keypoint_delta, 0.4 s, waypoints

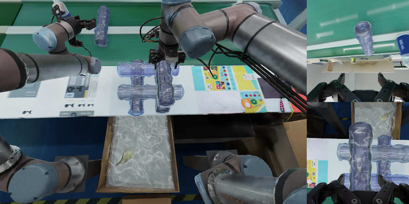R 67 516 375, 0 100 0, -100 0 -4, 87. L -349 519 686, 21 37 91, -97 0 23, 88. Camera 743, 2 93 36, 100 -3 0

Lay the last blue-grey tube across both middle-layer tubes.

R500500500505500500496500500 L521539682472594428468584461
